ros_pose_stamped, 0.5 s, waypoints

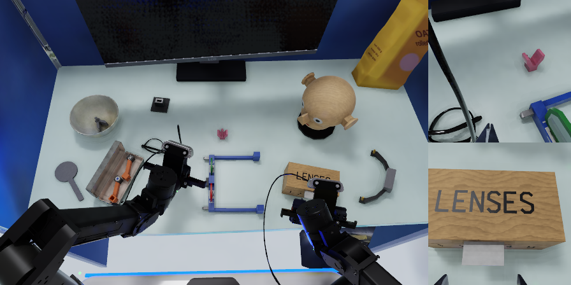R 227 -266 73, 68 -15 -72, -22 -98 0, 53. L 359 65 80, 83 -33 -44, -37 -93 1, 0. Camera -4 -5 864, 46 -1 -89, -2 -100 0
right_pose: {position: {x: 0.2266, y: -0.2663, z: 0.0725}, orientation: {x: 0.921, y: -0.104, z: 0.372, w: 0.041}}
right_gripper: {position: 0.0533}
left_pose: {position: {x: 0.3592, y: 0.0651, z: 0.0796}, orientation: {x: 0.834, y: -0.157, z: 0.518, w: 0.101}}
left_gripper: {position: 0.0000}

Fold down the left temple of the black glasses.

right_pose: {position: {x: 0.2267, y: -0.2662, z: 0.0726}, orientation: {x: 0.922, y: -0.103, z: 0.371, w: 0.041}}
right_gripper: {position: 0.0536}
left_pose: {position: {x: 0.3616, y: 0.0639, z: 0.0846}, orientation: {x: 0.829, y: -0.155, z: 0.527, w: 0.103}}
